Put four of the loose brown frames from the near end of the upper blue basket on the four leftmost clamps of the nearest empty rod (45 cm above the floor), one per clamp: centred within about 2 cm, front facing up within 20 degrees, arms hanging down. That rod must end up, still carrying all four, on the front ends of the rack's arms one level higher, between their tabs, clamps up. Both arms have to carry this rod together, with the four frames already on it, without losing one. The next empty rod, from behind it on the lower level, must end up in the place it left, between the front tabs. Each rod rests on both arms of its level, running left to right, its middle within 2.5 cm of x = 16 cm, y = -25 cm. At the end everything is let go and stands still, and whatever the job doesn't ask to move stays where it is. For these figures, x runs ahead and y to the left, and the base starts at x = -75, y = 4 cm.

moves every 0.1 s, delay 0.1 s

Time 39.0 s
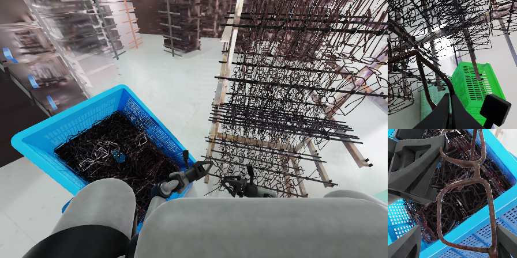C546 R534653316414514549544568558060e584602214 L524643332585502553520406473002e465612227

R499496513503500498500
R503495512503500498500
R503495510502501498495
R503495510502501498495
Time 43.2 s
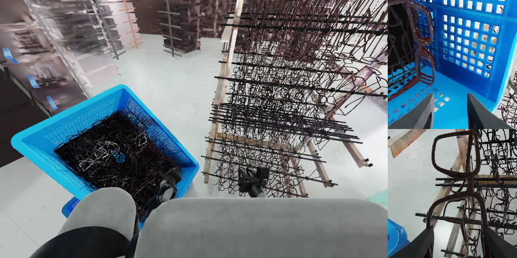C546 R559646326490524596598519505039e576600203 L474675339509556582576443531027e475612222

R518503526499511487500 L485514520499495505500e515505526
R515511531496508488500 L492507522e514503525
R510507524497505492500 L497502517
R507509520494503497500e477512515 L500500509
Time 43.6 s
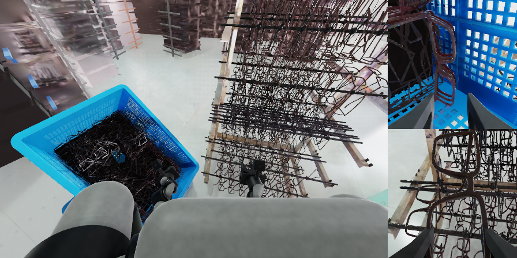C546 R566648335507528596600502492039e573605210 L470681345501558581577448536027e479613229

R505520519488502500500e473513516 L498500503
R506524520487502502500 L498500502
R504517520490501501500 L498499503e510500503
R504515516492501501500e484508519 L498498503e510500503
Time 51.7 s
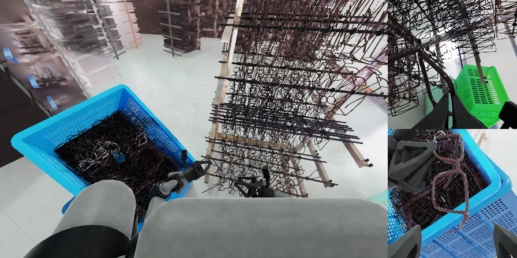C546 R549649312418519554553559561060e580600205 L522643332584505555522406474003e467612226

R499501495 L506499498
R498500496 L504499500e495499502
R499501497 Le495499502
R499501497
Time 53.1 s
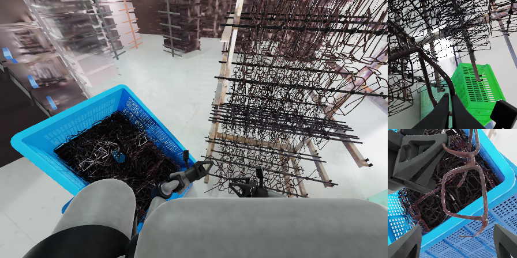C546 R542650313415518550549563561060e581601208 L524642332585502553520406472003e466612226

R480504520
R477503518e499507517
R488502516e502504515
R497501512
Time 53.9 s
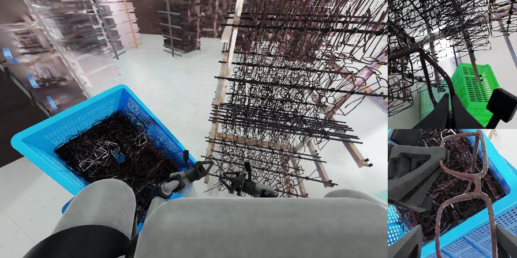C546 R533651319415518550549561562056e581604214 L524642332585502553520406472003e466612226

R502500505501500498492
R502501503500500499492
R500499502500500500492
R500499501500500500492
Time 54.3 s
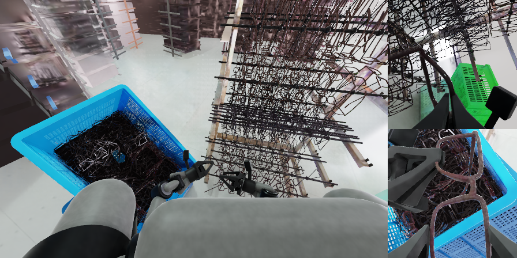C546 R534651320416519550550561562044e581604215 L525642332585502553519406472003e466612226

R499499500500500500492
R499500500500500500492
R499500500500500500495
R499500500500500500495
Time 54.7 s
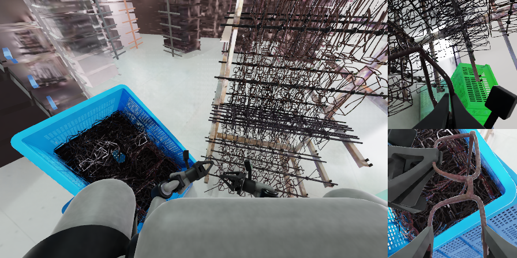C546 R534652320416520550551560561039e581604215 L525642332585502553519406472003e466612226

R499500500500500500506 L499500500500500500526
L499500500500500500526
L500500500500500500519
hold
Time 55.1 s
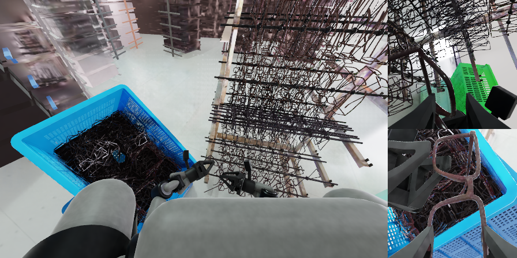C546 R534652320416519550550561561039e581604215 L525642332585502553519406472026e466612226

hold
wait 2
L489500493
L478499486
R503499500500501500500 L471503486499498503500
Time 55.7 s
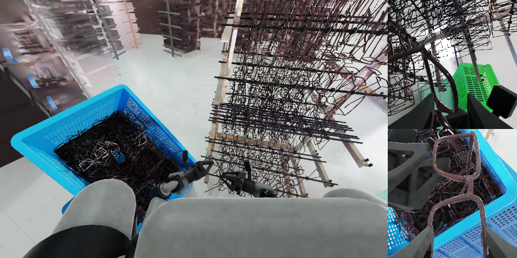C546 R534652320416520550551561561039e581604215 L521643331584503554521406473027e465611225

R504499500501502499500e506496498 L476507488498496504500
R515497501502509496500e503494488 L476511497496492508500
R525497499503514494500 L474516504495488511500e503497489
R529498495503517493500 L474516509496487512500e505498491
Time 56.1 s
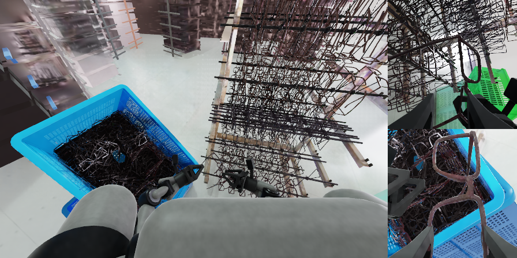C546 R538649323421521557558555560039e582603213 L510647329579513560532408478027e463610220

R526503491501518494500 L474517509496486512500
R526501493502518494500 L473517510496486512500
R528500495502518493500e491492479 L474516509495486512500
R529501495502518493500e493492481 L472517510496486513500
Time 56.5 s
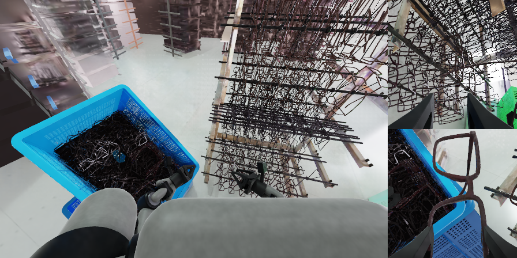C546 R550648323440525576577544546039e579601205 L500655333562530572551414492027e466610217

R527500494502517493500 L472516510496486512500e506501501
R529500494502517493500 L473517509496486512500e505501503
R525502492501515493500e558471511 L475520508495487512500
R526505491501514493500 L476520510495487512500
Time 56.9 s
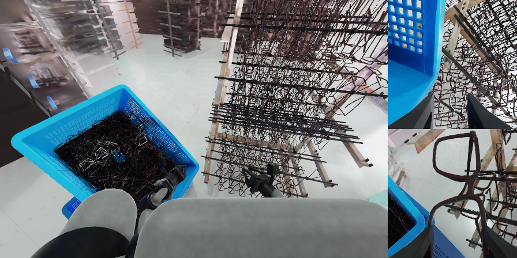C546 R563645325464525590591532527039e587595203 L488663336540545580566425509027e469610218

R527505492501515493500 L474520512496487512500
R516505493500510496500 L486511509498492507500
R512507492499509496500 L487513508498493506500
R519505494500512495500e493502495 L480518510497490509500
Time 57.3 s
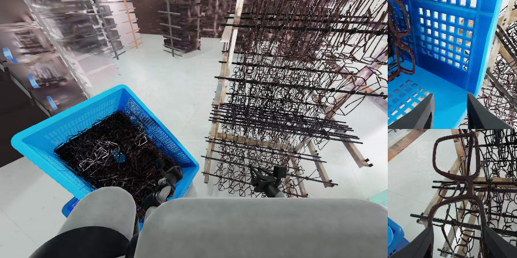C546 R572644325482524596597523512039e595591205 L479671339521554582574436523027e473612221

R518504494501512497500e492503495 L481517508497491508500
R518506500500511494500 L485514512499493506500
R524506508499513490500 L484517516499493506500
R523508521497511488500 L489514519499495504500e516503525
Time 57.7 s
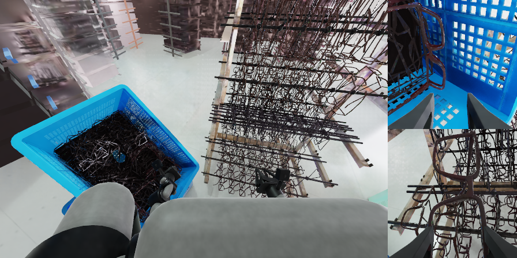C546 R579645324500524597599514497039e592593205 L472679343506558581577446534027e476613227

R519508531496507488500e480523519 L493507521e515502525
R512506524496504492500e475521511 L499502517
R509512519493503499500 L502501509
R507521519488501501500 L500499503
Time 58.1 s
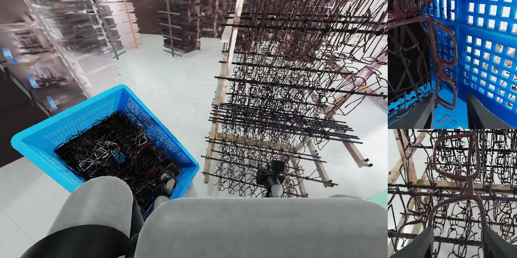C546 R585649333512529595599500487039e586600211 L469683349501559581577448537027e479614235

R506523521487500502500e488514521
R503519518489501503500e481515517 Le506500501
R503517513492502502500 Le506500501
R502510507496500501500
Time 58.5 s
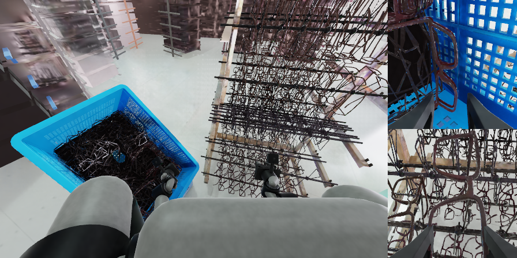C546 R588658340512545588599499487039e582605218 L469683349501559581577448537027e480614235

R500508507496499501500
R500512505494500502500e483509507
R500511506495500502500e479510507
R501507505497501502500
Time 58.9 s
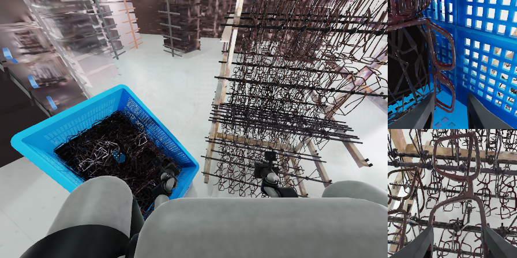C546 R588661343511551585599499488039e580607222 L469682350501559581577448537027e480614236

R501507505497501501500
R502506505497500501500
R501506505497500501500e488505507
R500508504496500501500e485506506
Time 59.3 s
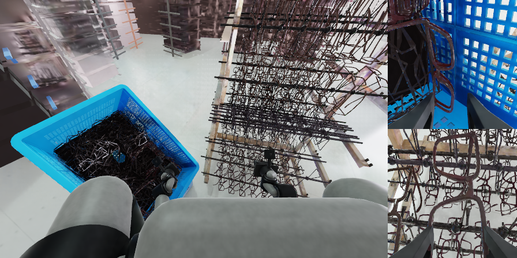C546 R589664345511554583599499487039e577608225 L469682350501559581577448537027e481614236

R500505502
hold
hold
hold
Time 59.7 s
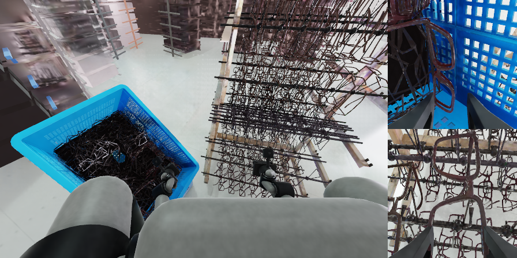C546 R589665346511557582599499487039e574610227 L469682350501559581577448537027e481614236

Re499500500 Le495500499
R501508501498500502500 L499504509
R502516502496500503500 L497508519
R503519502495500504500 L496508527
R501516503496500505500 L495504531503499500500
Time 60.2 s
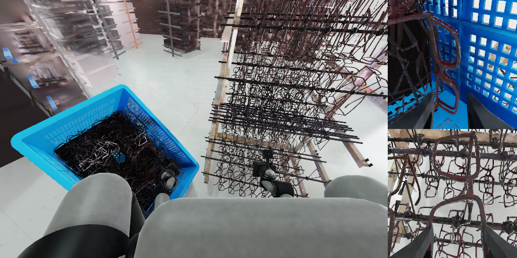C546 R590669346510560579599501487039e574610228 L469686352502560580577448537027e479614240

R500512503498500504500 L496504527503499500500e503497530
R499510502 L497505523e503496528
R499508500e493502503 L498503519
R498506501e492502502 L499501516
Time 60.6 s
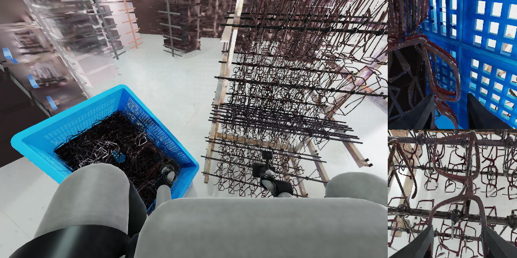C546 R590675346507563577599504488039e574610232 L468689361501559581577448537027e480613251

R499503501 L498499510
R500502499 L499498505
R500502498 L499498503
R500502499 L499499502
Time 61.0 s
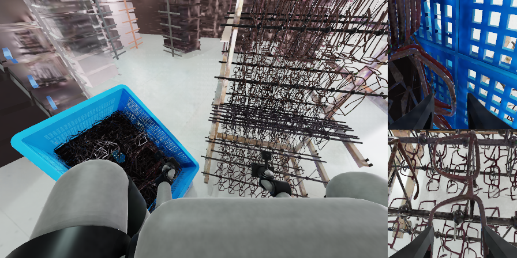C546 R590675347507563578599505487039e572611232 L467690364502558581577447537027e479612254

R500502498500500500522 L499499502501499500473
R500502498500500500522 L499499502501499500473
R500501499500500500514 L500499502500500500486
L500499502500500500495
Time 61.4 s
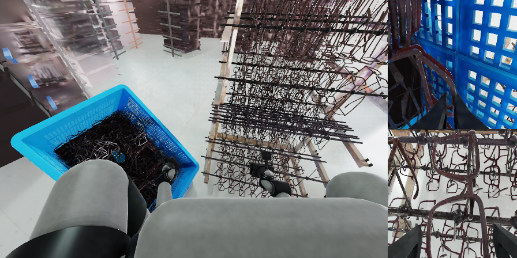C546 R590675347507562578599505488059e572611232 L467690364501558581576447537005e479612254

hold
hold
hold
Re500500499 Le496500499
R499492489 L503496495496496503497
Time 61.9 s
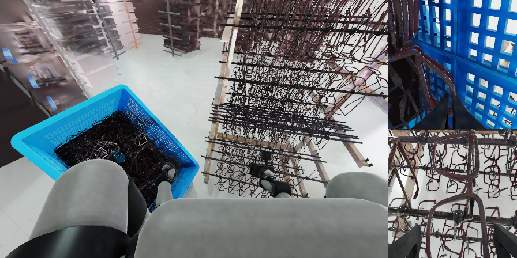C546 R590676347507562578599505488060e572611232 L467689365501558582576447537003e479612255

R499492489e500499486 L503495496496496503497e500501494
R499498491e500499491 L504496499e495501496
R498499480 L504496493495496502497
R498498481e500497483 L499497493495496503497e502501495
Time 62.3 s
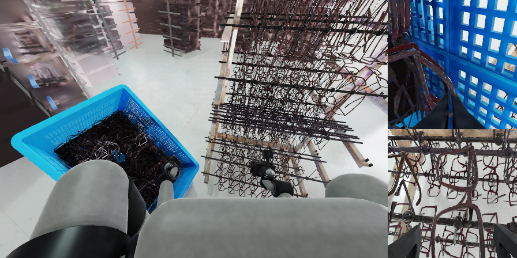C546 R590671346507560579599504488060e572611229 L468688364496561579576451542003e479612253

R496493478 L512486493
R497497484e499497486 L512491492e499502486
R496493479 L514487487
R492493478499497503500 L511480484500503497497
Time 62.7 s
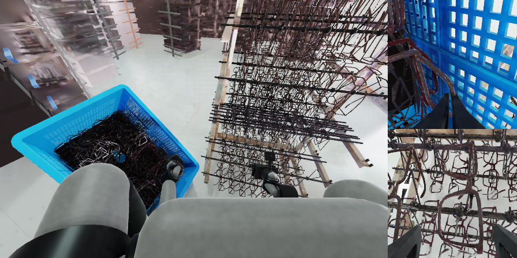C546 R589667341507561579599504488060e572610223 L472683362494562578576452544003e480613249

R487492477500494506500 L514470484502507493497
R487497480499493507500 L513474486502508493497
R484497482500492508500 L513475485502508493497e507500476
R481496484501490510500 L517472485503509492498e512500478
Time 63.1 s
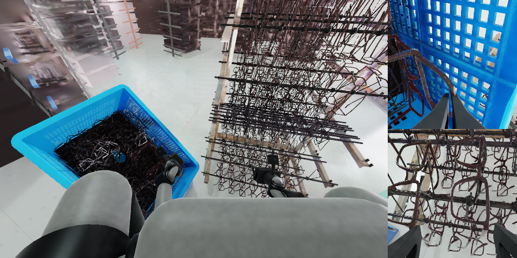C546 R585663335497560580599511495060e573608216 L476672357505560580575446537003e478614240

R481497484500490510500 L513471488503508492497
R481495484501490509500 L516474487503508491498
R478494484502489510500 L520474485504510491498
R481496485501491509500e512490488 L518480485503508492498e507498485
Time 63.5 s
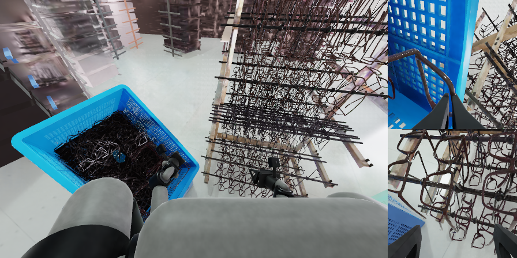C546 R579661330478556580597523510060e576605211 L482660353521554581572435525003e480613233

R480496483501490510500e514489489 L520485485503510491498e506498488
R475492482502487512500 L525485486504512488498
R472492480502486513500 L530486484505514487498
R471491479502486514500 L531489483505514488498
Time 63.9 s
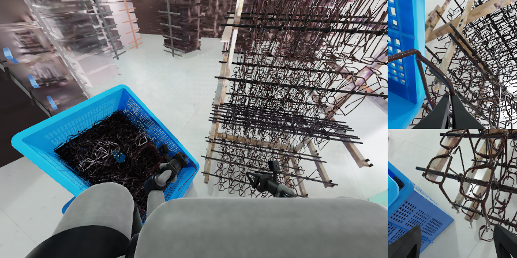C546 R571658325458548577589536526060e580602207 L492652348541545580564424510003e480613228

R473491480502486514500 L533491481504514488498
R474492480502486513500 L534491482505514487498
R474493479502486513500 L537490482505514487498
R474493478501486513500 L536493481504514487498
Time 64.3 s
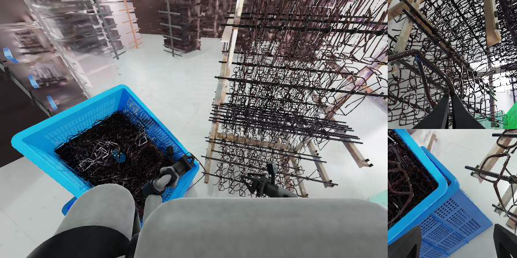C546 R560653320435534568574549546060e583599206 L504648342561530573551414492003e475612225

R475494480501487513500 L533494482504514488498e481498498
R478495483501489511500 L527495485503512490498e481498501
R483496486500491509500 L521493490503509492498
R490496493500495505500 L512494496503505495498
